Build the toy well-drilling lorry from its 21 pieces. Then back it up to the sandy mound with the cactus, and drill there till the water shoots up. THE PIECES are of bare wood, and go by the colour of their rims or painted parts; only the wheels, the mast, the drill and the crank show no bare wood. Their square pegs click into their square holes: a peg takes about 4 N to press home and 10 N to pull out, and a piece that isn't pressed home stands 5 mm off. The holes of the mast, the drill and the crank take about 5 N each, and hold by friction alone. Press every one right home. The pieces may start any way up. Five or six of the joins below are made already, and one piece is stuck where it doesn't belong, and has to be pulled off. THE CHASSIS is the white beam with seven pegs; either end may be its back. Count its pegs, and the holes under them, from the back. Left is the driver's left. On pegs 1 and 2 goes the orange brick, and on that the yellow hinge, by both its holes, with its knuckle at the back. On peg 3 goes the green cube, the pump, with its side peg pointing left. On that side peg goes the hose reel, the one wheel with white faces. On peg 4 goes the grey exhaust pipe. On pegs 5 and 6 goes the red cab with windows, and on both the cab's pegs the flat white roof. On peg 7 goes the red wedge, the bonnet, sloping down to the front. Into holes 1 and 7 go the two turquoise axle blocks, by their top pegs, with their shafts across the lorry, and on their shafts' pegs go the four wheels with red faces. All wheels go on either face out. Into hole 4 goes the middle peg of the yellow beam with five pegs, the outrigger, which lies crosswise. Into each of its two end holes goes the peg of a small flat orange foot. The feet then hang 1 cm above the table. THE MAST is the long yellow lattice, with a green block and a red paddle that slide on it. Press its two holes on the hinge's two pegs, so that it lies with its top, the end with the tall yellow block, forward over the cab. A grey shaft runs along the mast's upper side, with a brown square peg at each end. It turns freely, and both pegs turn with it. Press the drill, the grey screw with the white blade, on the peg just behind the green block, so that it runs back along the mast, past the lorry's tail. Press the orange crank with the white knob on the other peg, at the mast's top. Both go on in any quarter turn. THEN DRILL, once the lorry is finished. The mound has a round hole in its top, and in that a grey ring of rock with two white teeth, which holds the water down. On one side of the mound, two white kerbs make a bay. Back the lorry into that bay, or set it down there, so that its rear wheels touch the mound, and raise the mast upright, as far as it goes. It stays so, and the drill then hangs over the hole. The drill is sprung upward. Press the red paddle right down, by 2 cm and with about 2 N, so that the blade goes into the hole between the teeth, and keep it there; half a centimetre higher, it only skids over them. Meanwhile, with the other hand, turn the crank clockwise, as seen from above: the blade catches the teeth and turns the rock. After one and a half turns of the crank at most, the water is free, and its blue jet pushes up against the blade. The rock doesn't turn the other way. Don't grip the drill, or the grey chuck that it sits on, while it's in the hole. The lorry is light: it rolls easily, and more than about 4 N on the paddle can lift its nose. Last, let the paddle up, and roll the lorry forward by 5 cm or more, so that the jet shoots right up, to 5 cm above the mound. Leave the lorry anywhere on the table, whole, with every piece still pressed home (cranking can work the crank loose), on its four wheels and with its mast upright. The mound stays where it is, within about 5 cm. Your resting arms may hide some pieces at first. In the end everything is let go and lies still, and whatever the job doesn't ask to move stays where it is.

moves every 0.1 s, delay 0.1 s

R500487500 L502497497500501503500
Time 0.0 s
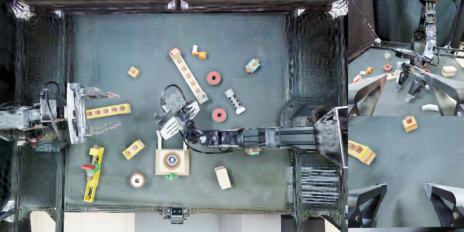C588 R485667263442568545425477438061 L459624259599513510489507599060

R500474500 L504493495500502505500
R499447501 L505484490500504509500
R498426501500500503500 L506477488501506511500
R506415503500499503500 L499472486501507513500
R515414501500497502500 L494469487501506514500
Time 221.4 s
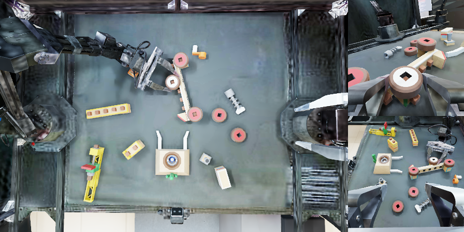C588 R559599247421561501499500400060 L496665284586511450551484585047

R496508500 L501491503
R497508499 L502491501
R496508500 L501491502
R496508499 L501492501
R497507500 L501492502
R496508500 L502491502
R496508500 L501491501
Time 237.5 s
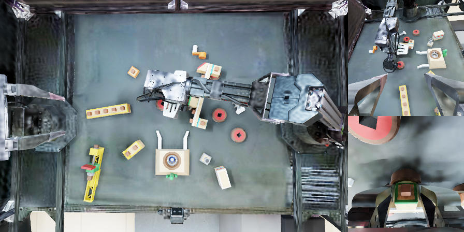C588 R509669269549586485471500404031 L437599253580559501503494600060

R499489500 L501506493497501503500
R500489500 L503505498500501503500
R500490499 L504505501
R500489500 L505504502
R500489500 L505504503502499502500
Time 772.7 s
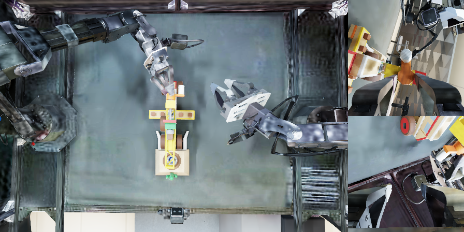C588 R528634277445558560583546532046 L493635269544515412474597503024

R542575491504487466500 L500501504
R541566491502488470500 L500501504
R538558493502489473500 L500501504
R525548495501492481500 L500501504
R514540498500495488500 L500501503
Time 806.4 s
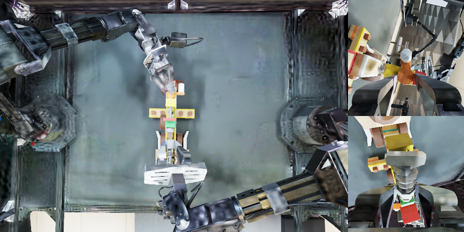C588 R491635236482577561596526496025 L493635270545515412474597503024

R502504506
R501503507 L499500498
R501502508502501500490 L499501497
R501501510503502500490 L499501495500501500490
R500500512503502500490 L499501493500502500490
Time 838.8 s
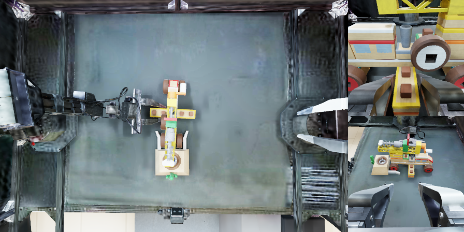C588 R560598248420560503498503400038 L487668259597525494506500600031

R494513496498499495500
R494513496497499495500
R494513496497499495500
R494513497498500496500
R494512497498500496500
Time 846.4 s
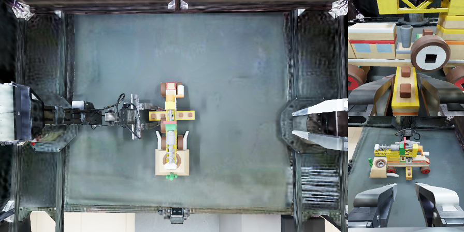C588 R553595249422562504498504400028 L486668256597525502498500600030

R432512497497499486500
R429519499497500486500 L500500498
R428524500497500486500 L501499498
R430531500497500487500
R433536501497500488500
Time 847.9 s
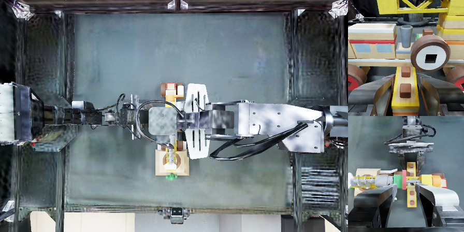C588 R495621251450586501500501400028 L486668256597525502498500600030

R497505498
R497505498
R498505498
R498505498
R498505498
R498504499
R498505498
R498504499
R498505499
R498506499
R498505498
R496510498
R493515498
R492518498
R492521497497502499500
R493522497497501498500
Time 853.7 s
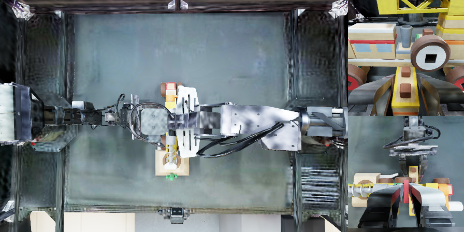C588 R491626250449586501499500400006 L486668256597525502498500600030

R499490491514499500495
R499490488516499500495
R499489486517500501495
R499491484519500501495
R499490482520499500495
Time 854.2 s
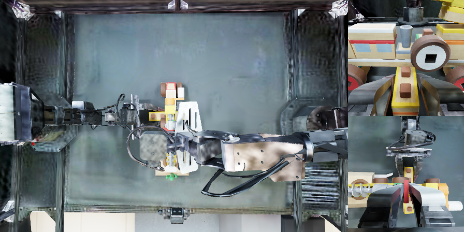C588 R491623246449584519499521402006 L486668256597525502498500600030

R499491481521499500495
R499493480523500500495
R499493479524500500495
R499496479525500500495
R499496478525500500495
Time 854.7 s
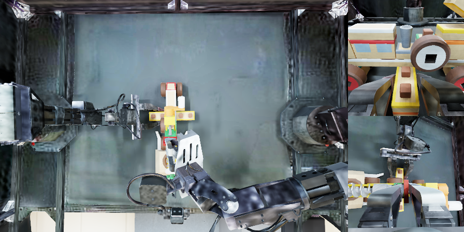C588 R491619237450574544499551414006 L486668256597525502498500600030

R499499477526500500495
R499500476526500501495
R499502477526500501495
R499504477526500501495
R499507479525501500495
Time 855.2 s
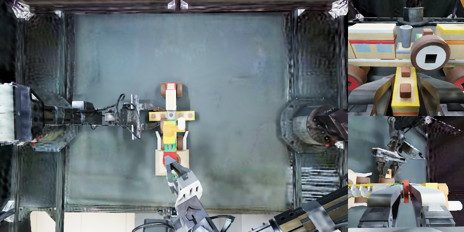C588 R491619226449553568500579439006 L486668256597525502498500600030

R499507480525501501495
R499509481524501501495
R500510483523501500495
R499511485521501500495
R499510486520500501495
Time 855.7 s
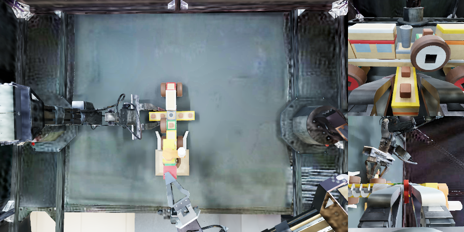C588 R490623216450525583500596471006 L486668256597525502498500600030

R499511489519500501495
R499510490518501501495
R499510492516501501495
R499509494514501501495
R499505498508500501495
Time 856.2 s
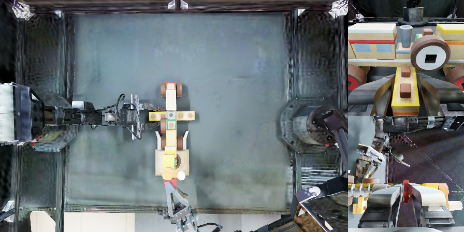C588 R490627210449503586501600497006 L486668256597525502498500600030

R499501502504501501495
R499500503
R499499503
R499499504
R499500505
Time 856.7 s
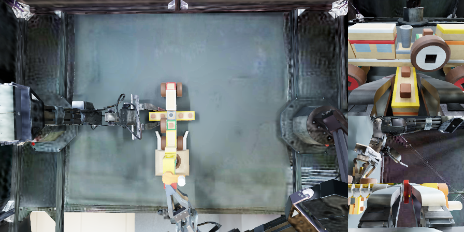C588 R490628209449498586500600502006 L486668256597525502498500600030

R499500504
R499499504
R499500504
R499500504
R499499504
R499499504
R499499504
R499500504
R499500504 L500500500500500500514
R499499504 L499500501500500501514
R499499504 L500500500500500500512
R500499504 L500500504
R500498504 L499500506
R500499504 L499500505
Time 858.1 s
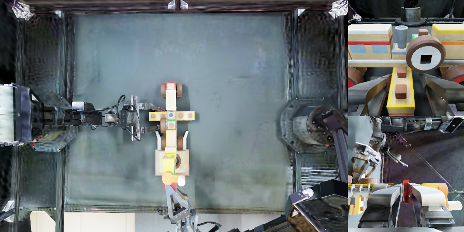C588 R490628209449498586500600503006 L486668254597525500500500600044

R500500504 L500500506
R500499504 L500501505
R500499504 L499501506
R499499504 L487497505
R499499504 L475493506
R500499504 L471479506500498501493
R500500504 L473467506500498502492
R500500503 L490455506498497502495
R500500503 L505452508496496502500
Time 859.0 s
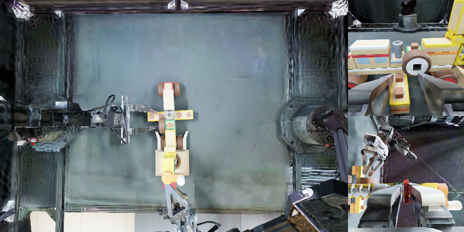C588 R490628210449498586500600503006 L480658252597523498503500600037

R501499503 L521449505493496501500
R500500503 L535444502491496498500
R501501503 L539440497489496496500
R501500503 L538438494487496496500
R501500503 L533435492486497496500
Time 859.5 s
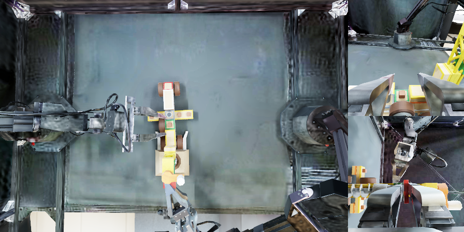C588 R490628210449498586500600503006 L490633247598519494504511599037

L528432491487498496500
R500500503 L522429490487498497500
R501499502 L517428489486499497500
L510425488485500497500
L505426488485501497500
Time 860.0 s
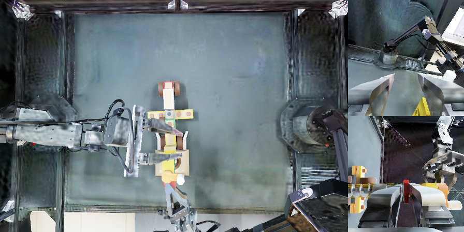C588 R490628210450498586500600503006 L500604236598512487509529595037

L499427482487503500500
L496432476489505504500
L496459469497506515500
L498484465504506523500
L501515475514501529500
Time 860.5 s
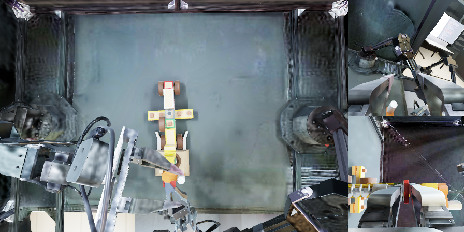C588 R490628210450497587500600503006 L498578220595518475516542589037

L504536486520497532500
L502541501523491531500
L499537511524487529500
L497526519522484523500
L496518522520483518500
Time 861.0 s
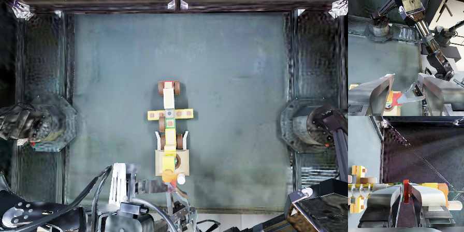C588 R490628210450497587500600503006 L495591212579561492498516599037

L503518520513487511500
L510522518506491506500
L511515516502494503500
L508510516500495502500
L505507515500496502500
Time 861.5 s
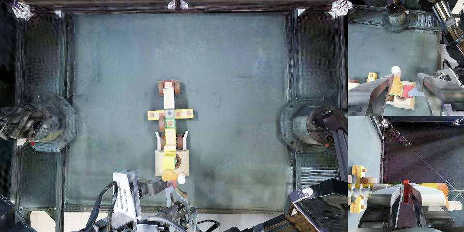C588 R490628210450498587500600503006 L495597213571569509488500599037

L505506517500495502500
L505506517500495502500
L504507517500495503500
L505508516500495503500
L504507516499495503500
L504506516499496502500
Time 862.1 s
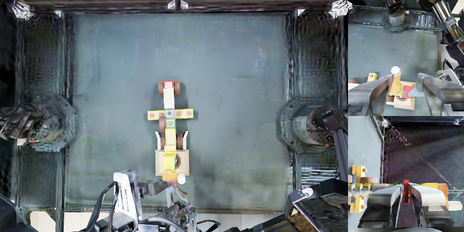C588 R490628211450498587500600503006 L496597213572569509488500599037

L504505516499495502500
L504505517500495502500
L504506517500495503500
L504506516500496503500
L504506515500496502500
L504506516499495502500
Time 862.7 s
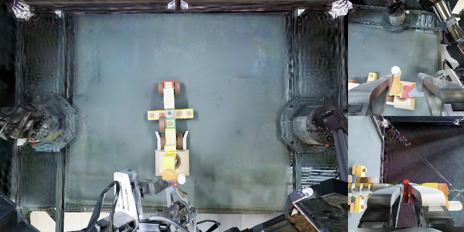C588 R490628211450498587500600503006 L496597213571569509488500599037

L504505516499495502500
L503506515500495502500
L504505516500495502500
L504506516500496502500
L503506516500496503500
L503506515499496503500
L504506515499496503500
L504506516500495503500
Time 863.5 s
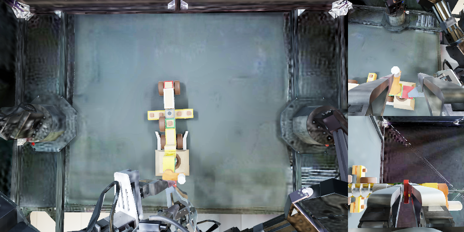C588 R490628211450498587500600503006 L496597213572569509488500599037

L504504517500495502500
L506508518500495502500
L509512520499495502500
L510515522500494503500
L511518524500494503500
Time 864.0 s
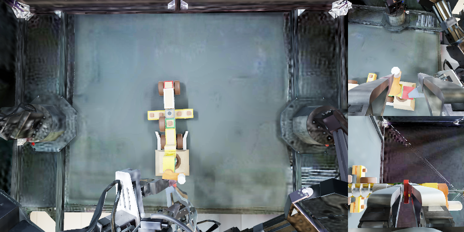C588 R490628211450498587500600503006 L496598214572569509488500599037

L510520524500494504500
L510520523499494504500
L510519523499494504500
L509519522499494503500
L507515521499494503500
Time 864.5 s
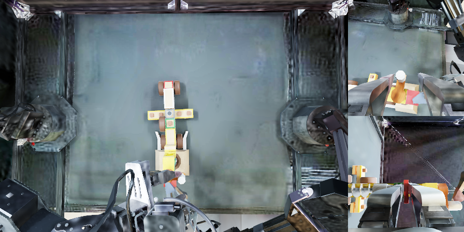C588 R490628211450498587500600503006 L499603217570570510486500599037

L505511519499495503500
L504508517499495502486
L503507514499495502486
L502507515500495503469
L502507515500495503476
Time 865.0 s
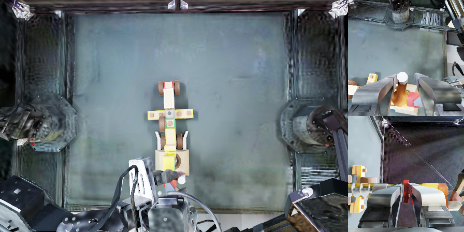C588 R490628211450498587500600503006 L500604218570570511485500599018

L503506515500496503489
L503506514499496502489
L503507515500495503489
L502506514500496503490
L503506514499496502490
L503507513499496503490
L503506514499496502490
L503506514499496502490
L503507514499496503490
L503506514499496503490
L502506513499496502490
L503506514499495502490
L503506514499496502490
L503505515499496502490
L503506514500496503490
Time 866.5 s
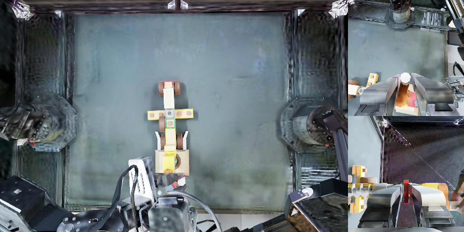C588 R490628211450498587500600503006 L500604218570570511484500599012

L503506514499496503490
R499505500 L503507514500496503490
R499508500 L503506514499496502490
R500512499 L502506514499496502490
R500517499 L502506514500495502490
R499520499 L503505514500496502490
R499524499 L502506515500496503490
R499522500 L502506514499496503490
R500519499 L503506514499496503490
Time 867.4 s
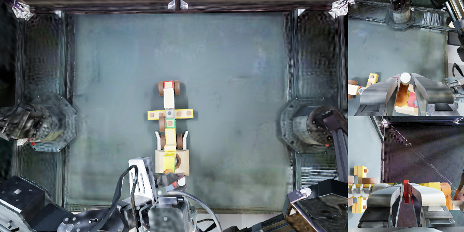C588 R490630211450497587498600502006 L500604218570570511484500599012

R500516499 L503506515499496503490
R500516500 L502506515499495503490
R500515499 L502506514500496502490
R500515499 L503506514499496502490
R500515500 L503505514499495502490
R499516500 L502506514499495503490
R500516500 L502506515499495503490
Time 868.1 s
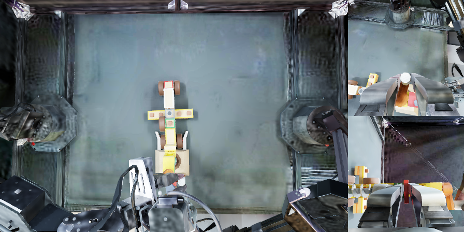C588 R490630211450497587498600503006 L500605218570570511484500599012

R499515499 L502506515499496503490
R500515499 L503506515499496503490
R500516500 L502505514499496502490
R500515499 L502506514499495502490
R500515499 L502506514499495503490
R500515500 L503505515500496502490
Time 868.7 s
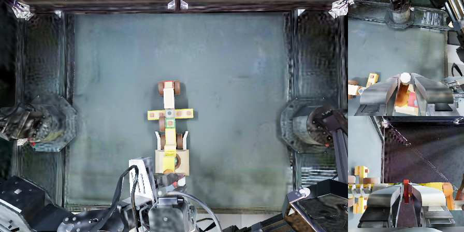C588 R490631210450497587498600503006 L500605218570570511484500599012

R500515499 L502506514500496503490
R500516500 L502506514499496503490
R499515500 L503506515499496502490
R500515500 L502507514500496503490
R500512500 L502505514499496503490
R500511500 L502506514499496503490
R500510500 L503506514499496502490
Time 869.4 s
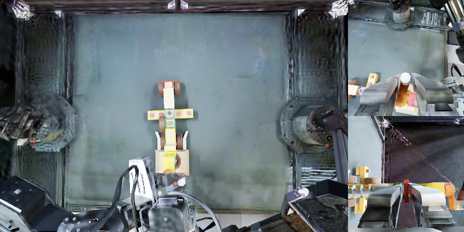C588 R490632210450497587498600503006 L500605218570570511485500599012

R500510500 L502506514499496502490
R500510499 L502506515499495503490
R500510499 L502506514500496503490
R500511500 L502506514500495502490
R500511500 L502505514499495502490
R500510499 L502505514499496502490
R500507500 L502505513499496503490
R500508500 L503505514500496503490
R500507500 L502505514499496502490
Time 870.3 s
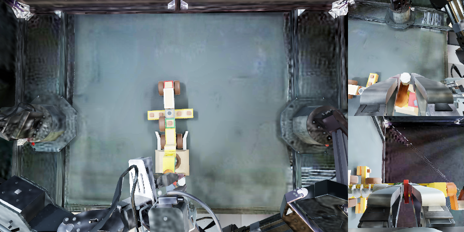C588 R490633210450497587498600503006 L500605218570570511484500599012

R500507500 L503506514499496502490
R500506500 L503506514499496503490
R501507500 L503506514499496503490
R501506500 L502506514499496503490
R500506500 L502505514499496502490
R500507500 L502506514499496503490
R500506501 L502506514499496502490
R501507500 L503506514499496502490
R500507500 L502505514499496502490
R500508500 L500506501499496502490
R500507500 L497509487499496502490
R500508500 L494510484500496503490
R500507500 L492509486499497503490
R500506501 L491508494499497503490
